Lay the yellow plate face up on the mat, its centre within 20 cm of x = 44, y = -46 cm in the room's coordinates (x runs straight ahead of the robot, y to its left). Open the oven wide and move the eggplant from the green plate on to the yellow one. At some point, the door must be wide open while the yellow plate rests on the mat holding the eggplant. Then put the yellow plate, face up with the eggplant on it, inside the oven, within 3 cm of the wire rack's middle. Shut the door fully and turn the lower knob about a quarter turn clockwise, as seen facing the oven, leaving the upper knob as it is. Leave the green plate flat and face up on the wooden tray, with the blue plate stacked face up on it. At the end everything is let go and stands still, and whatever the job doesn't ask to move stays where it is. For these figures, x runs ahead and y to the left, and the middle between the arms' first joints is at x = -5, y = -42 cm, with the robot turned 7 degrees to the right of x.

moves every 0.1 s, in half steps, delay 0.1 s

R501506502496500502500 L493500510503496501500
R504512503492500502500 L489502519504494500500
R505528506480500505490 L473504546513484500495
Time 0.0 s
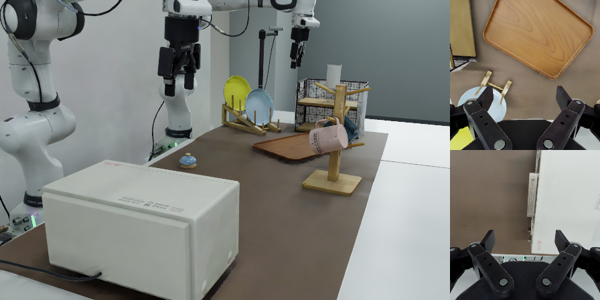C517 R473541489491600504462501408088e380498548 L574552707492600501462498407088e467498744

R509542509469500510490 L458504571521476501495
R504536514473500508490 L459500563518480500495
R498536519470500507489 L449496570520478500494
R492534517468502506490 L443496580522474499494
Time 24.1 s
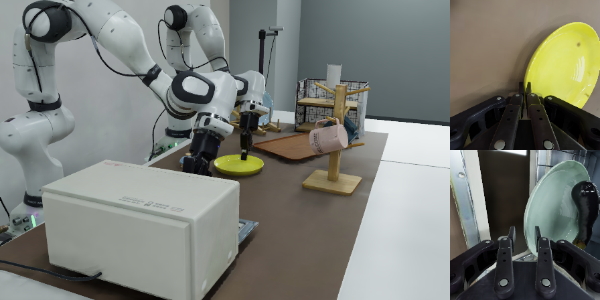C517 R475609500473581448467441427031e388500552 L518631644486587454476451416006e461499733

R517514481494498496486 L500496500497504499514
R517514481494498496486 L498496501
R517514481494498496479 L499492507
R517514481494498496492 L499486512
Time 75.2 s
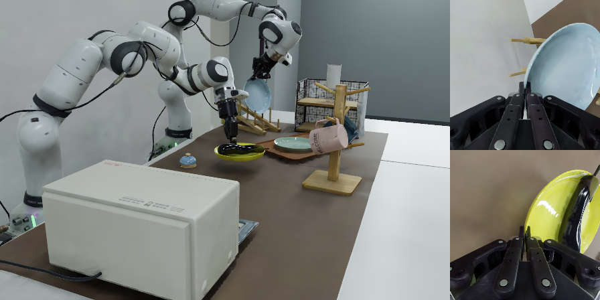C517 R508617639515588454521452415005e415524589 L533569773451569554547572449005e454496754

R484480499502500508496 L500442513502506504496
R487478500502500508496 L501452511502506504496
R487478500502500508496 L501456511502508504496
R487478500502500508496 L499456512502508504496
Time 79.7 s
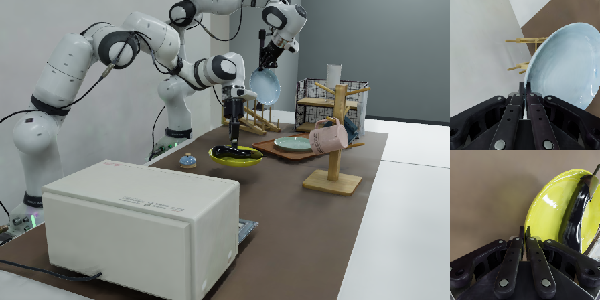C517 R507612612499588453506453412004e413517579 L542558759459575551544566439005e457496750

R478486411500520491496 L526542446477502489496
R477486409500522491496 L526548443473504489496
R477486400501524493496 L527556439469506486496
R478488415499518494496 L516548450473504490496
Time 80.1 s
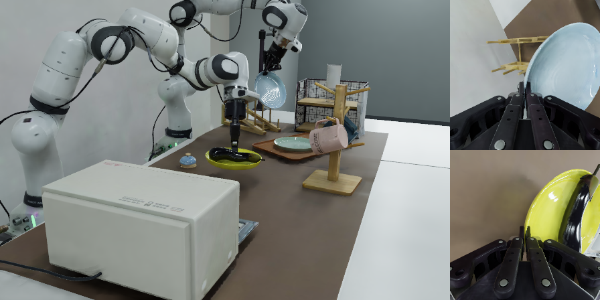C517 R507610599495588453497453412004e411514575 L546563752465582545545557431005e457496750

R479488413499520494496 L513546452473506489496
R478488411499520494496 L512546450470506488496
R477486403501522493496 L514550445466506485496
R477488418501520493496 L507542455470504488496
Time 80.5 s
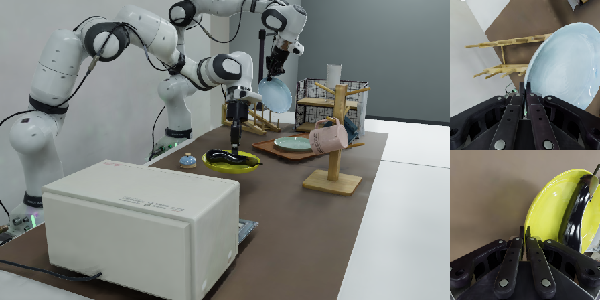C517 R507609587491588454489453412004e409512571 L551568746471588538545547424005e457496751

R478486415501520493496 L506542455470504488496
R476486412499520494496 L508544450467504487496
R477486403499522494496 L511548444465506486496
R476488421499518494496 L507540453469504490496
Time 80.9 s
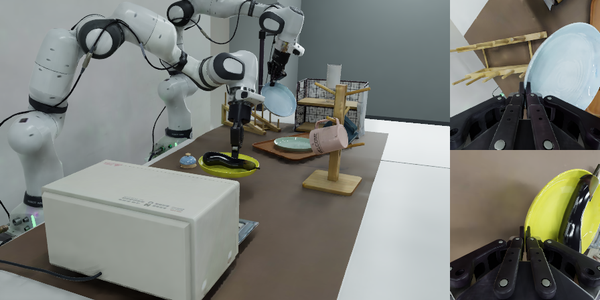C517 R507607575487588455481453414004e408510568 L554574740478593528543535417005e455496752

R474488417499520494496 L507540453469504490496
R474488415499520494496 L511542448467504487496
R471486405499522494496 L515546442465506486496
R472488422499518494496 L506536451470504488496
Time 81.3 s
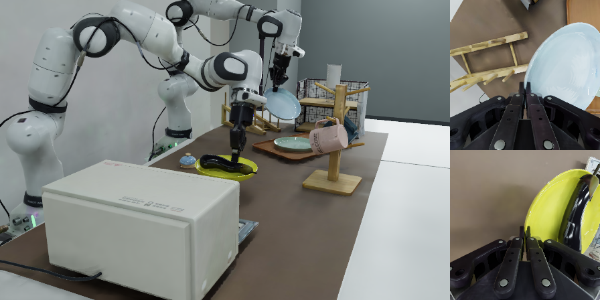C517 R506605563483588456473453416004e407509564 L557580735484597518541523412005e453496753

R467490420500514496496 L506536451468504488496
R462494419500512496496 L508536446465504487496
R457494408500512496496 L512540441463504487496
R461496426502508495496 L507532453469502490496
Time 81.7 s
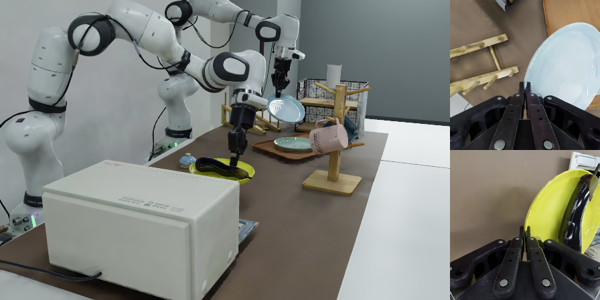C517 R504604550479588457466452419004e405508561 L560586728491599505537508407005e452495754

R454498425502504495496 L508534452469502490496
R448500423502502495496 L511534448468502488496
R440500415 L515538442465504486496
R447500430 L509530454471502489496
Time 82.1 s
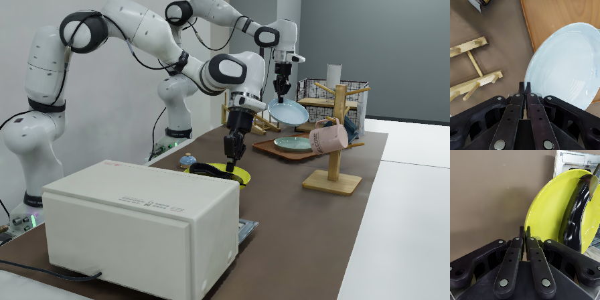C517 R501605540478588458464453420004e402506559 L562590723496600495533497406005e452495755

R444500427 L510534451468502488496
R442500423 L517536446465502487496
R440500420 L519538442463502487496
R439500412 L524550442462504485496
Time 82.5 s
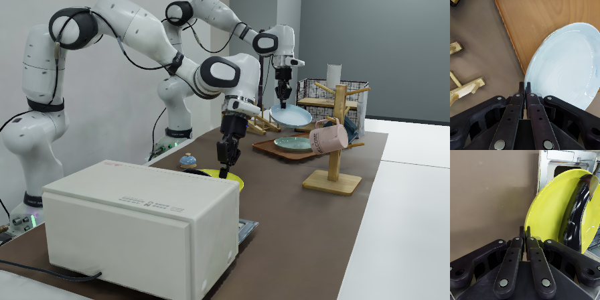C517 R496606529478589459463454419004e398504557 L564595716501598482527483405005e452496755

R436498406497498495496 L529560440460504486496
R445496426497498495496 L527554454469500490496
R445496424496496495496 L527566463476498491496
R445494420495496494496 L527576468479498492496
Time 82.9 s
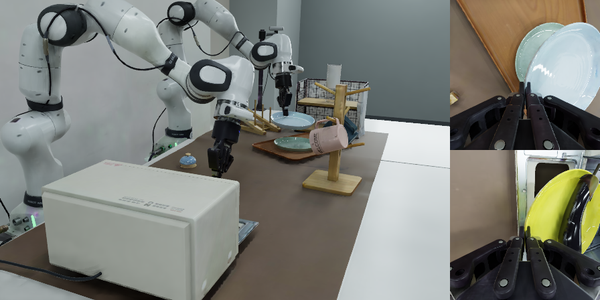C517 R491606518478589461462455419004e394502554 L567602708506594466520465408005e455496754

R453494438493494494496 L524560476484496494496
R452494434493496494496 L519558489490494498496
R453494438494494496496 L517550494493490499496
R454494440494494496496 L516544497495490498496
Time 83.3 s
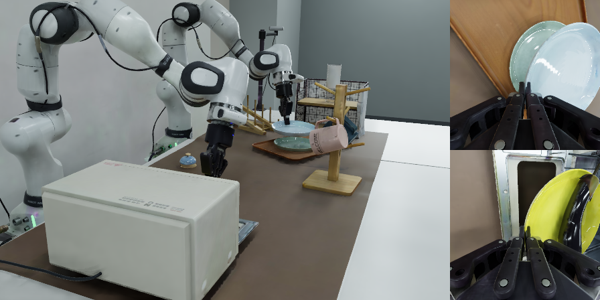C517 R486606509478589461462455419004e391501553 L568611705507591460516459410005e460496751

R461494450494494496496 L514534498495490498496
R464494455495496494496 L511526499496490500496
R466494461495496494496 L511520499496490500496
R465494463493494494496 L512518501495490498496
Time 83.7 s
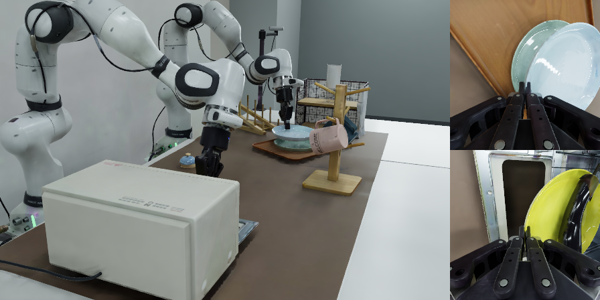C517 R483607503478589461462455419004e390501552 L568616705507591460516459410005e463497749

R466492465494494496496 L513516500495490498496
R468492469494494496496 L512516501496490500496
R471492472494496496496 L512516501496490500496
R471494472494496496496 L512512501496490500496
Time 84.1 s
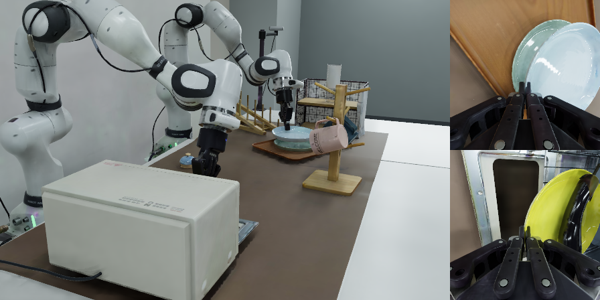C517 R482607500478589461462455419004e389500552 L568617704507591459516459410005e463497748

R471494472494496496496 L512510501496490500496
R471494472494494496496 L512510501496490500496
R474494477493494494496 L513508500496490500496
R476494482495494494496 L513508500496490500496
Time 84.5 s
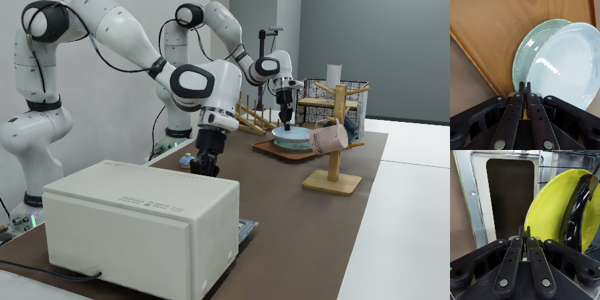C517 R481607498478589461462455419004e389500551 L568617704507591459516459410005e463497748

R476492487496494495496 L513508500496490500496
R476492487494496496496 L513508500496490500496
R476492487494496496496 L513508500496490500496
R476492487494496496496 L512508501497492499496
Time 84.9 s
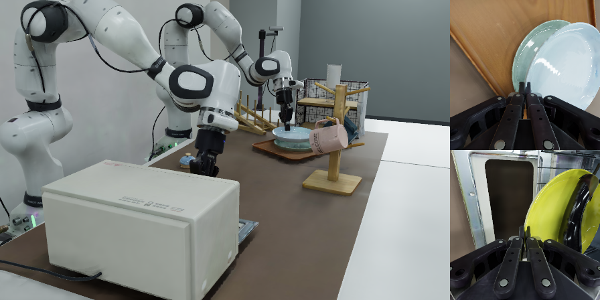C517 R481607497478589461462455419004e388500551 L569617704508591458517458411005e464497748

R476492487494496496496 L507506501
R476492487494496496496 L504504500
R476492487494496496496
R476492487494496496496
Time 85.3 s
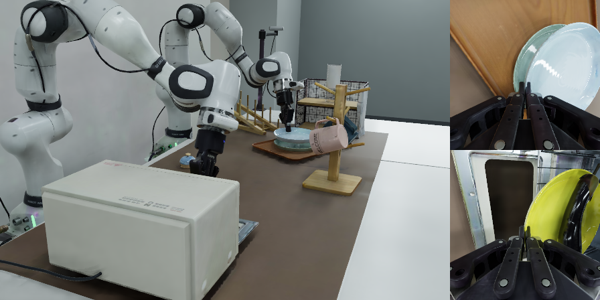C517 R481607497478589460462455419004e388500551 L570618705509590458519457412005e465497748

R476494491496498495496
R479500499
R486502502
R493506503
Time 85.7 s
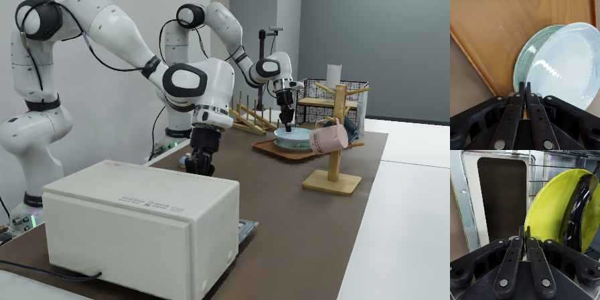C517 R478605495481589459462454419004e385499552 L570618705509590458520457412005e465497748

R498506501
R500508500
R500506500
R500506500
R500506500
R500506500
R500506500
R500506500
R500506500
R501504502
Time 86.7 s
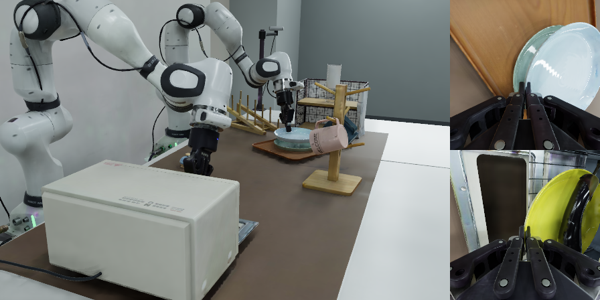C517 R478605496481589458463454419004e384499552 L570618705509590458520457412005e465497748

R503504501
hold
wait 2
R503506501 L499502498
R503510501 L499506498
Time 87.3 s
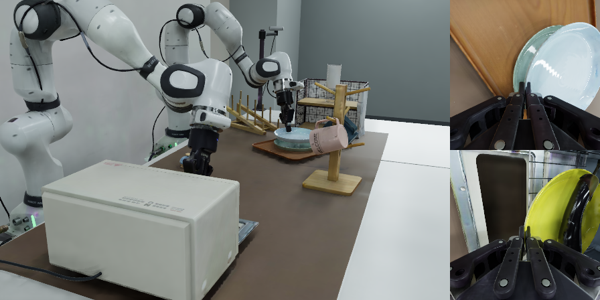C517 R478606496481589458462454420004e384499552 L570618705509590458520457412005e465497747

R503518501 L499516498503500501496
R502528499 L499526498
R504530498 L499534498507500501496
R504532498 L501540497507500501496
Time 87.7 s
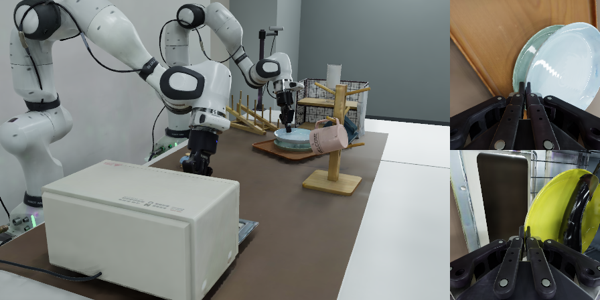C517 R477607496481589458462454420004e384499552 L570619704509590458520457412005e465498747

R505524497 L499534498505500502496
R505518497 L499526498
R507510497501500502514 L502516499503500501514
R507506497501500502506 L502508499
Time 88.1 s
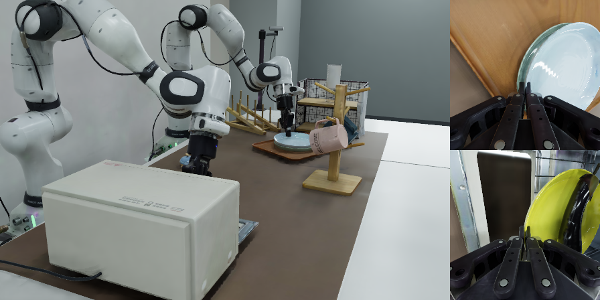C517 R477610496481589458462454420004e385499552 L570624704509591460520459411005e468498745

R507506497501500502518 L502506499502500499512
R508506498501500502507 L500508500
R508498503501500502513 L497508504503500501504
R510488507501500502505 L495504504503500501506
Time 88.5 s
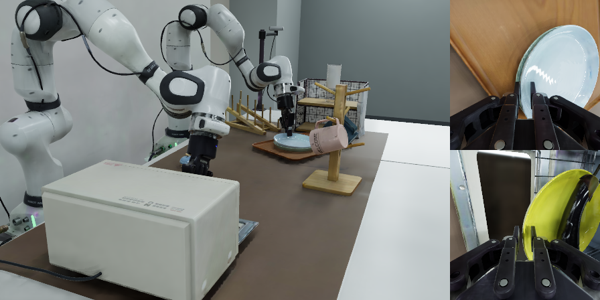C517 R477610496481589458462454420022e385499552 L570623704509591460520459411017e468498745

R515472517 L494488511503500501506
R515454526499500503500 L493472519
R508454554490502507500 L489448527504494503500
R501460577481502511500 L483426534506490504500
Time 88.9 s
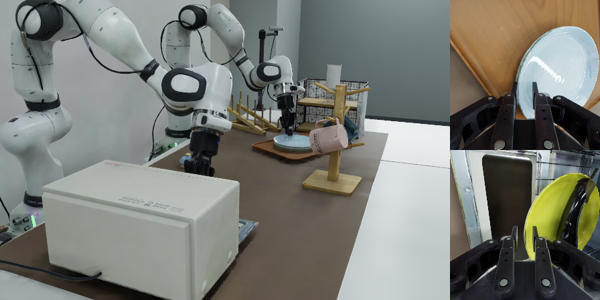C517 R479606498481588456463453420024e385499553 L571622705510591461519460411023e466498746

R493478594474502515505 L475414536508480507500
R488494601470502516505 L467412533509474509500
R484506594469502519505 L462420531510470511500
R478524585469502519500 L456424529511466510500
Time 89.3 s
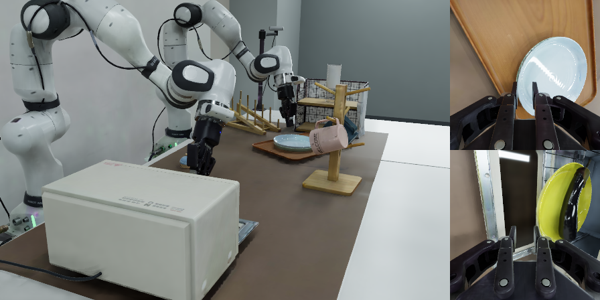C517 R477603513476579444466439429029e385499557 L571610709512593465530463412023e459496751

R475542578469502519500 L455428530514462511500
R476548566471502518500 L456436529514464511500
R471564551475502516500 L457436531514464511500
R467576538477502517500 L459436535516464510500
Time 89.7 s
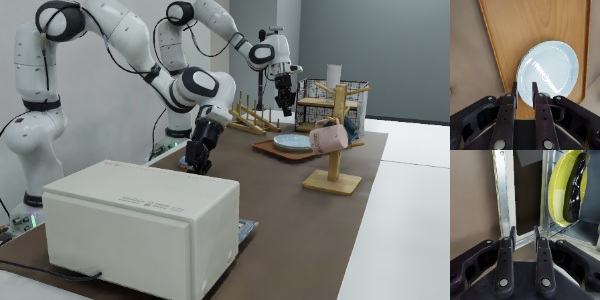C517 R474608525471567432471426439029e391501560 L568600711514595471546468417023e451496756

R463584529479504516500 L462436536516462510500
R463582515481504516500 L464430537518460509500
R466574507484502512500 L469432537518462509500
R471562500487502510500 L471438538519464509500
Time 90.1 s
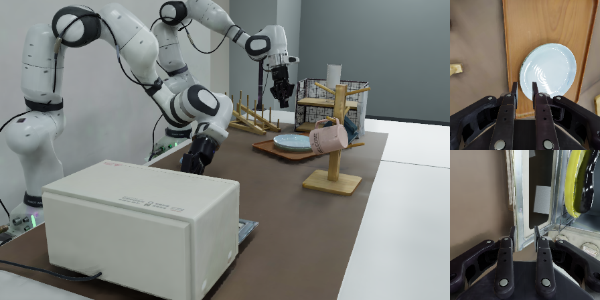C517 R469618527468559426474420447029e397504562 L565592713514596477559474424023e445496758

R478540501493502508500 L479456534516474506500
R481528493496502506500 L481468531515478504500
R485518487498502505500 L483476530515480504500
R485516483 L483478530515482504500
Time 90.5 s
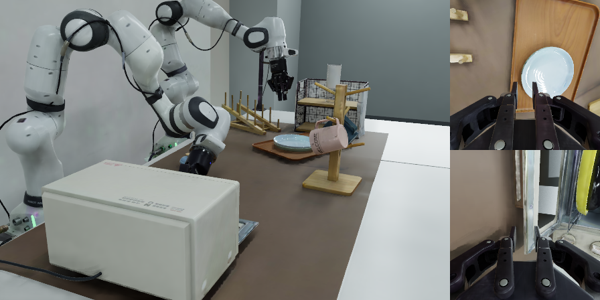C517 R466624526466555424476417450029e401506562 L563585715513597482568478430023e442496759

R484516481 L484482527512486503500
R486516480 L486486526512488503500
R486516480 L486490526512490501500
R488514484 L488492526512492501500
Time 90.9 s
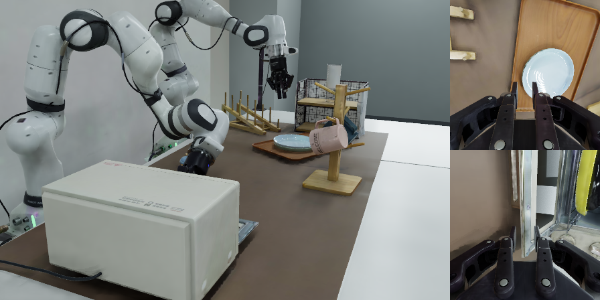C517 R464624524466554423476416452029e401506562 L563583715513598483571479432023e441496759

R489514485 L487494524512492501500
R489512485 L487494524512492501500
R491510491 L487494524512492501500
R492508493 L487494524512492501500
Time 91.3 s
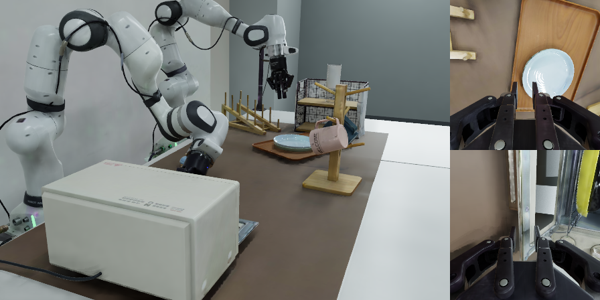C517 R464625522465554423477416452029e401506561 L563583715513598483571479432023e441496759

R494508496 L487494524512492501500
R495508498 L489492519509494500500
R493508499503500501471 L491494513504496500500
R493506499503500501471 L494496507
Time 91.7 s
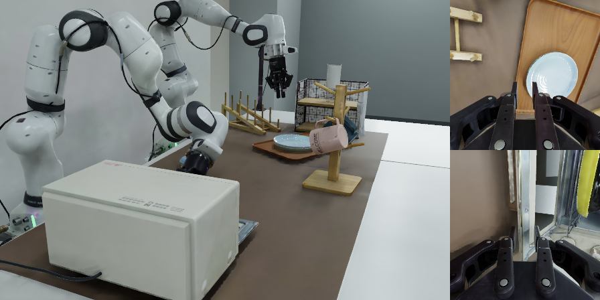C517 R464625521465554423477416452029e401506561 L562583717513598488572482433023e440496758

R493506499504502503472 L496500506
R492504497504502503484 L497502504
R492504497504502503484 L497504504
R492504497504502503484 L499504503
R492504497 L499504503
R492504497 L498504501
R492504497 L498504501
R492504497 L498504501
R492504497 L498504501
R492504497 L499504503
R492504497 L498504501
R492504497
R492504497
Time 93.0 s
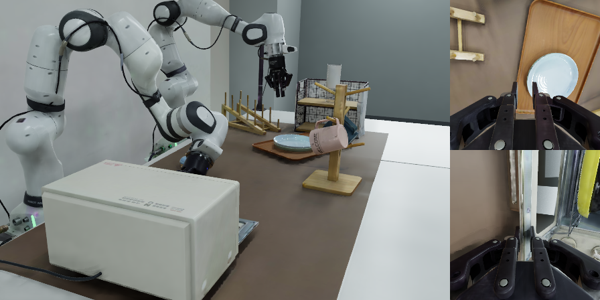C517 R464625522466554423477416451017e401506561 L561582718513599488573483434023e439496758

R492504497
R492504497
R492504497
R492504497
R492504497
R492504497
R492504497
R492504497
R491494495507502501490
R491484495509502500490
R489458492518502496490
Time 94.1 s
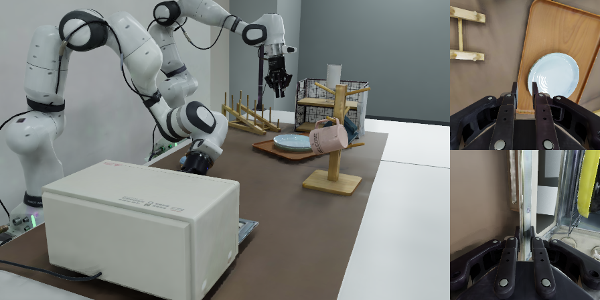C517 R464625522466554423476416451017e400505561 L561582718512599488573483434023e439496758

R488434488527502492490
R484412479536502487490
R479396470542502485490
R473392457543502484486
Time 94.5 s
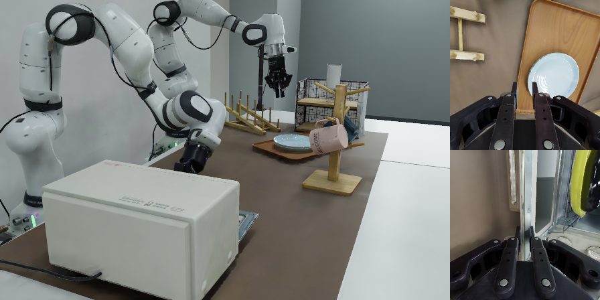C517 R464616521469565430473424442013e389500560 L561582718512599488573483434023e439496758

R466398447542502485487
R461410436541502483488
R459424431542502485490
R454442426542502485491
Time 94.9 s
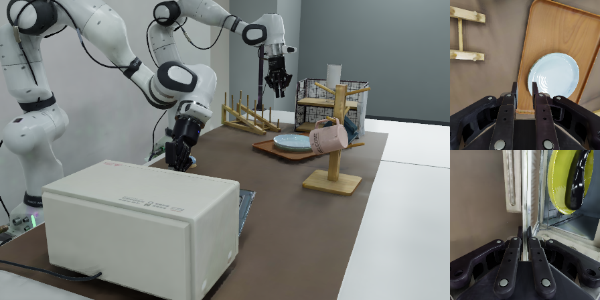C517 R461601515475577441467436430008e371496559 L561582718512599488573483434023e439496758

R453454423543502484493
R454470425542502485494
R455480428542500485495
R462492443532500489495
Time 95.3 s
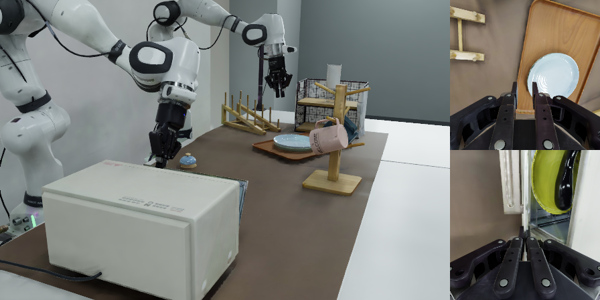C517 R455590502483589459462455419005e356495558 L561582718513599488573483434023e439496758

R469502457525500493495
R477508473514500498519
R482512484509502500519
R485514492508502503518
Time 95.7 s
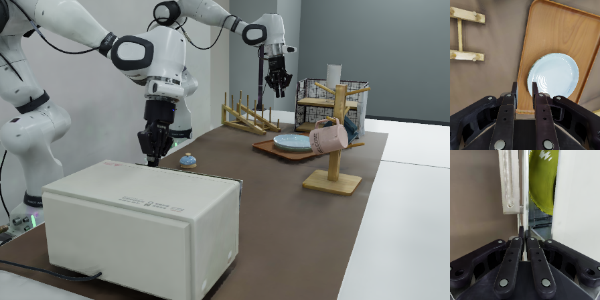C517 R453588497486593466460463416011e352495557 L561582718513599488573483434023e439496758

R490510498507500501507
R497508504505498502500
R499508507505496502500
R499508507505496502500
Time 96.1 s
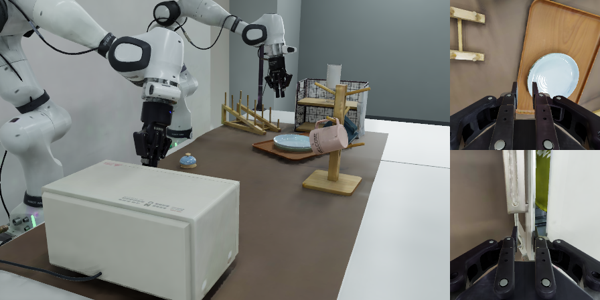C517 R451589496486593467459464416024e352495557 L561582718513599488573483434023e439496758

R499508507505496502500
R499508507505498502500
R499508507505498502500
R499508507505498502500
R501500511504496503500
R501494513502494504500
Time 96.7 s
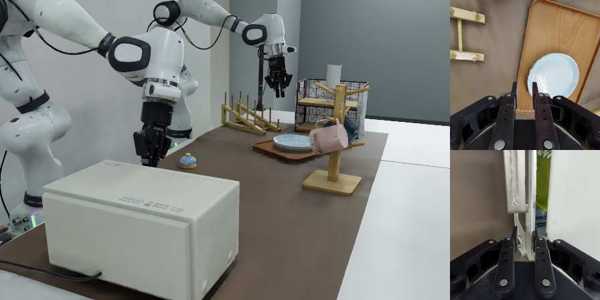C517 R451589496486593467460464416024e352495557 L561582718513599488573483434023e439496758

R504474518499490507500
R507456523494486511500
R507444530491482518500
R507438534488478521500
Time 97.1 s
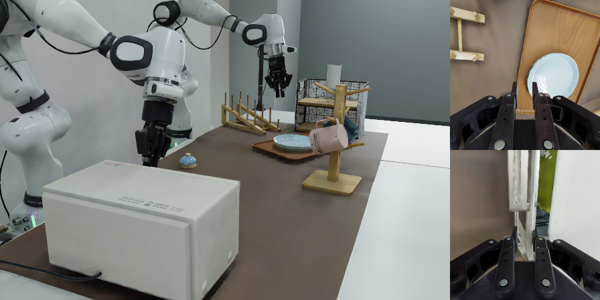C517 R452588497484592465465462415024e352495558 L561582718513599488573483434023e439496758

R503456540486472526500
R498474543488466530500
R492494544487464535506
R489508543488462536506
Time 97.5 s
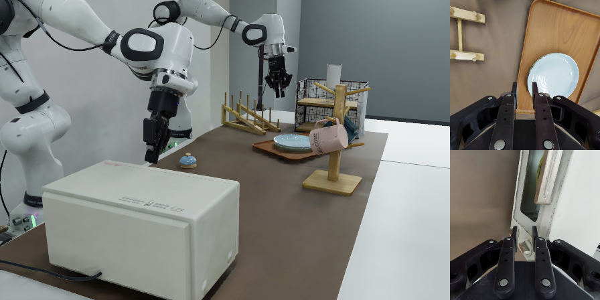C517 R452583503479588456482453414024e352495559 L561582718513599488573483434023e439496758

R486518542487462539508
R486524542488460541500
R488526541486462542505
R490526540486462542500
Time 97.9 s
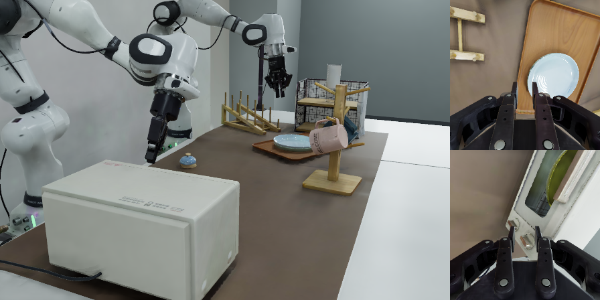C517 R450586510474581447508447416032e353495560 L561582718513599488573483434023e439496758

R489530534487464544500
R488532526488466545500
R483534510488470550500
R482538500489474552500
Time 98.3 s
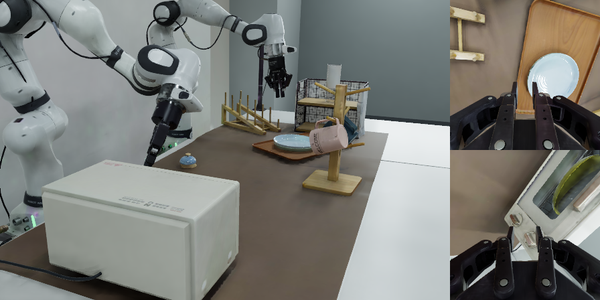C517 R448590515470572437533446423035e357495560 L561582718513599488573483434023e439496758

R481540493489476552500
R482542491488476554500
R482544491488478554500
R481544491488478554500
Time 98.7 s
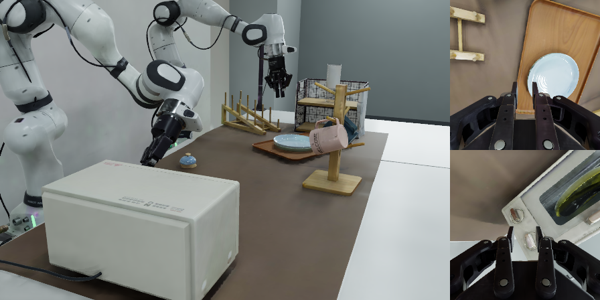C517 R443598514462558428557454433035e367495561 L561582718513599488573483434023e439496758

R483542492488478554500
R482542491488478554500
R483540492487478552500
R486536493490480549500
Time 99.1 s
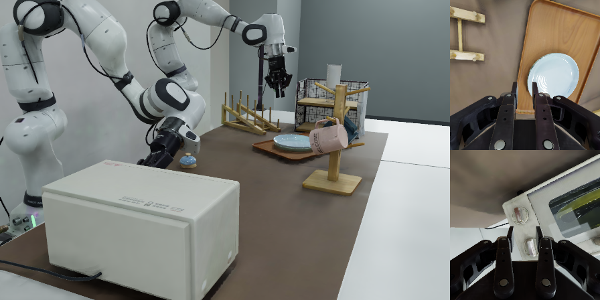C517 R440604512459546421573465441035e376496561 L561582718513599488573483434023e439496758

R489528496491484542500
R492520497492486535500
R496514497492488530500
R496512497493490528500
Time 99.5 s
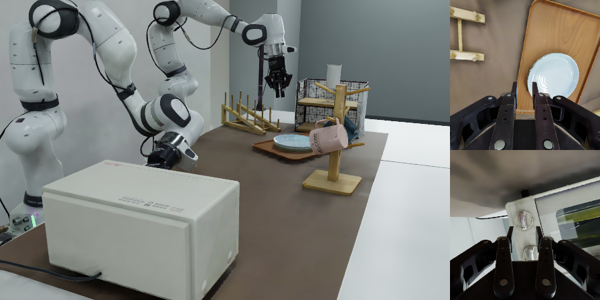C517 R438610511458534416583477449035e385498561 L561582718513599488573483434023e439496758

R496512500492490526500
R498508501495492522500
R498508501495492522500
R498508501495492522500
